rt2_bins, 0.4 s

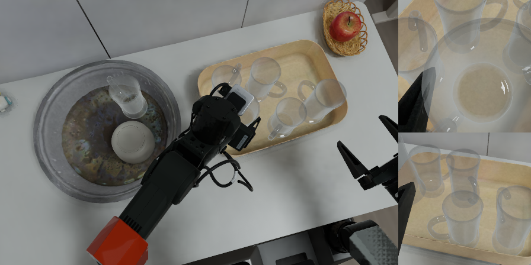R 219 -294 286, 96 24 -14, 24 -97 0, 91. L 344 -113 206, 45 -67 -59, -82 -58 4, 71. Camera 166 31 839, 24 -7 -97, -27 -96 0

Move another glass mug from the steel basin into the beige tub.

0 128 128 128 128 128 128 1 129 115 82 145 136 126 171
